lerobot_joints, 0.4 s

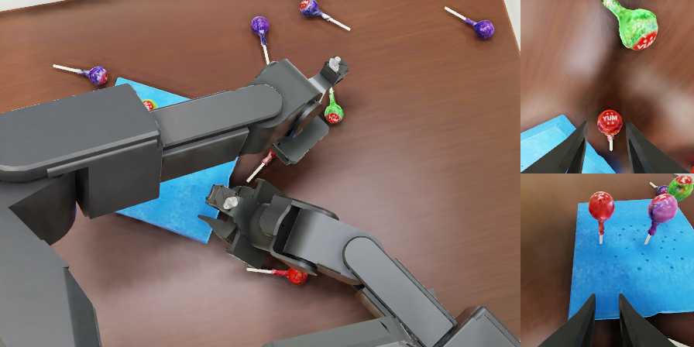R joints 4 5 30 -96 -2 24 35, 317 62 30, 49 67 -56, 81 -58 1, 23. L joints 63 -5 -104 77 74 20 -70, 392 -50 34, -1 3 -100, -85 -52 0, 38. Camera 107 43 1055, 23 -5 -97, -22 -98 0
{"right_j1.pos": 3.7, "right_j2.pos": 4.5, "right_j3.pos": 30.4, "right_j4.pos": -96.2, "right_j5.pos": -2.1, "right_j6.pos": 24.2, "right_j7.pos": 34.7, "right_grip.pos": 23, "left_j1.pos": 62.9, "left_j2.pos": -5.3, "left_j3.pos": -104.1, "left_j4.pos": 76.7, "left_j5.pos": 73.7, "left_j6.pos": 19.7, "left_j7.pos": -69.6, "left_grip.pos": 38}

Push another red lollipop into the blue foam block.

{"right_j1.pos": 3.7, "right_j2.pos": 4.5, "right_j3.pos": 30.4, "right_j4.pos": -96.2, "right_j5.pos": -2.1, "right_j6.pos": 24.2, "right_j7.pos": 34.7, "right_grip.pos": 24, "left_j1.pos": 62.3, "left_j2.pos": -4.7, "left_j3.pos": -105.6, "left_j4.pos": 74.6, "left_j5.pos": 74.0, "left_j6.pos": 18.1, "left_j7.pos": -68.2, "left_grip.pos": 39}
